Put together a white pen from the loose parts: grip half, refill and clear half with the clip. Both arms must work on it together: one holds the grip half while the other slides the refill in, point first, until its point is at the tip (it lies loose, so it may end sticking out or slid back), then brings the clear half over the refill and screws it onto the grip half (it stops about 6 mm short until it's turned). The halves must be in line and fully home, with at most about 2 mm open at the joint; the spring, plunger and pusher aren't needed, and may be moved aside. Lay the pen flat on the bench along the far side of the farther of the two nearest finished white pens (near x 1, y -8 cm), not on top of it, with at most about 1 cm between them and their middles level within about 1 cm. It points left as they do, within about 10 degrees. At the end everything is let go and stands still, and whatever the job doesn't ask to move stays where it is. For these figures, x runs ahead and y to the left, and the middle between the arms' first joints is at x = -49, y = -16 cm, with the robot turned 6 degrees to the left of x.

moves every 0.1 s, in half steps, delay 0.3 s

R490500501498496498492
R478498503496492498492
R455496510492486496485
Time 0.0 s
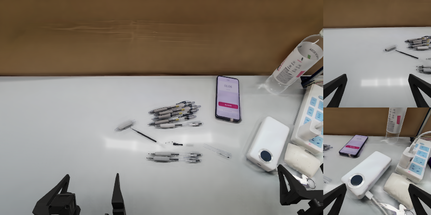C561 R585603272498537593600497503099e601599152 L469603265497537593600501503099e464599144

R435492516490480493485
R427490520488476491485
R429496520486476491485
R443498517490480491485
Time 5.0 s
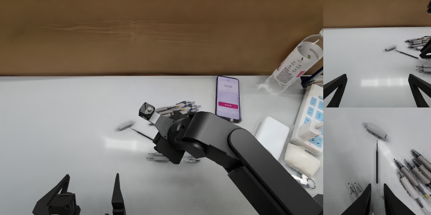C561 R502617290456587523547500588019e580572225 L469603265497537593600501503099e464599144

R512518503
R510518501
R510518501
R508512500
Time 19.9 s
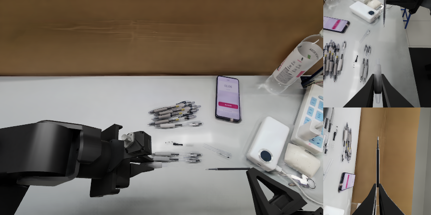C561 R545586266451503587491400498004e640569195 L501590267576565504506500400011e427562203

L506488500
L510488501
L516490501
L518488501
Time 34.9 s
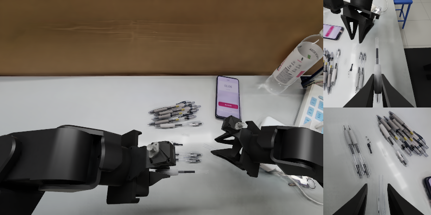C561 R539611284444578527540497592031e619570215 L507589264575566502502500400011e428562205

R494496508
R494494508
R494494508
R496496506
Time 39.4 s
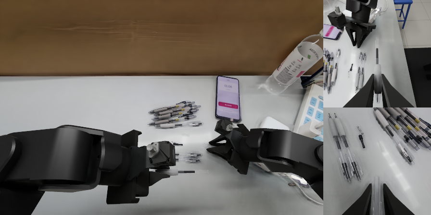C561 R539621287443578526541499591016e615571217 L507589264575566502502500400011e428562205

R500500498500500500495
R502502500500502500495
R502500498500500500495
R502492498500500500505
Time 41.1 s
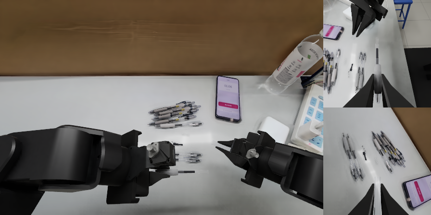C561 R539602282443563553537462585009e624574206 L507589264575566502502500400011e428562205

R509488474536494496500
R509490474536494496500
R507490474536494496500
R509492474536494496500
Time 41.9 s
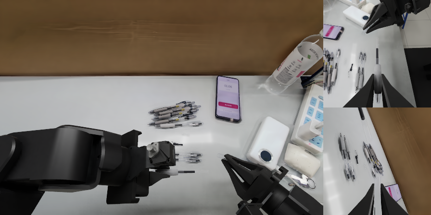C561 R539598274441528576530421553009e630579192 L507589264575566502502500400011e428562205

R513500479536494494500e504510470
R519512483532498492500e500510470
R511510485530500496500
R500500492534500494500
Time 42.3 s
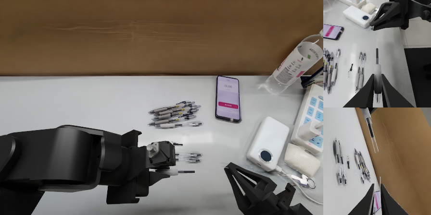C561 R539594268437506578528408529009e631581187 L507589264575566502502500400011e428562205

R484498497520498497500
R478502503
R482496503
R482492505
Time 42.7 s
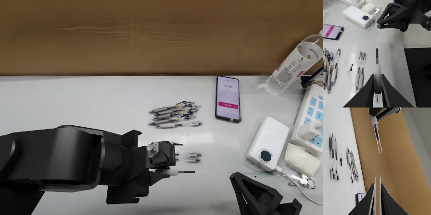C561 R540594265437490577523403506009e630583182 L507589264575566502502500400011e428562205

R482488505
R484486505
R484482507
R482480507
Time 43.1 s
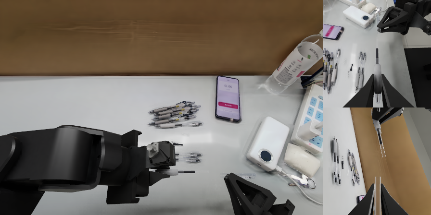C561 R538595264436490577523403507009e628584182 L507589264575566502502500400011e428562205

R484480507506498502500
R488480505506498502500
R492484508
R494486508
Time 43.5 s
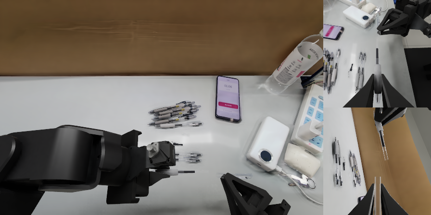C561 R536596264437491577523403508009e627585183 L507589264575566502502500400011e428562205

R494486508
R494486508
R494488506
R496496502
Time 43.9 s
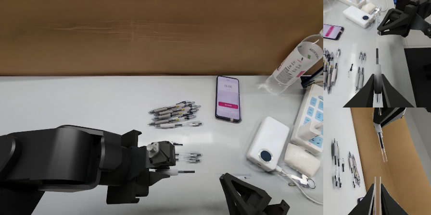C561 R536595264437490577523403507009e627585183 L507589264575566502502500400011e428562205

hold
hold
hold
hold
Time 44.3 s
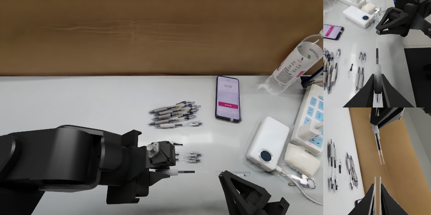C561 R535594265436489576523403506009e626585184 L507589264575566502502500400011e428562205

hold
R496496500
R494494500
R488490499
R484488497
R484486497
R486488497
R492494500
R496494498
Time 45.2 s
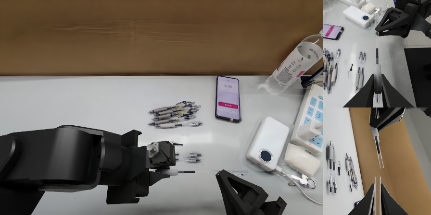C561 R533593265436489576523403506009e625585185 L507589264575566502502500400011e428562205

R500496498
hold
hold
hold
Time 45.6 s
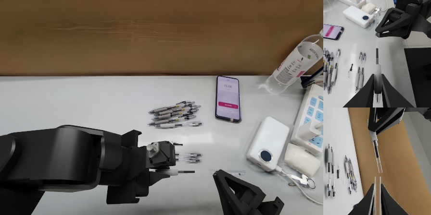C561 R531592265436489576523403505009e624585185 L507589264575566502502500400011e428562205

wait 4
R498500500
R494498500
R488496499
R484494499
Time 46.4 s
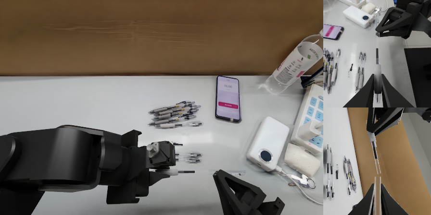C561 R531591265436489576524403505009e624585185 L507589264575566502502500400011e428562205

R484490501
R488486501
R488486501
R488486499
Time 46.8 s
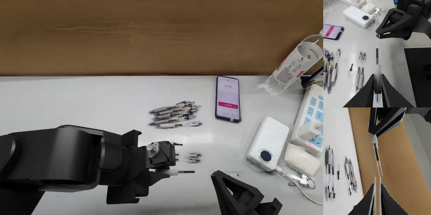C561 R530592265436490576523403506009e624586185 L507589264575566502502500400011e428562205

R490490499
R494492500
R496494502
R496496502
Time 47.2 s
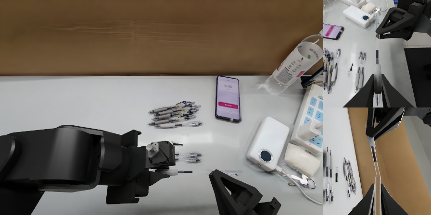C561 R529590265436489576523403506009e623586186 L507589264575566502502500400011e428562205

R496496502
R496496502
hold
hold
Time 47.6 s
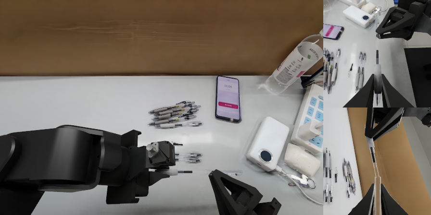C561 R529590265436489576523403506009e623586186 L507589264575566502502500400011e428562205

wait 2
R502504500
R504508500
R500510500
R496510500
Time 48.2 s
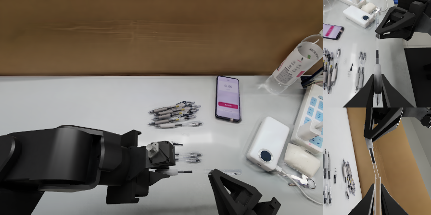C561 R528589265436489576523403505009e623586186 L507589264575566502502500400011e428562205

R490506499
R488504499
R488502501
R488500501
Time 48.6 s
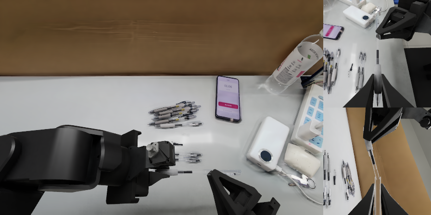C561 R528589265436488576524403505009e622586186 L507589264575566502502500400011e428562205

R488498501
R488498501
R488498501
R490498501
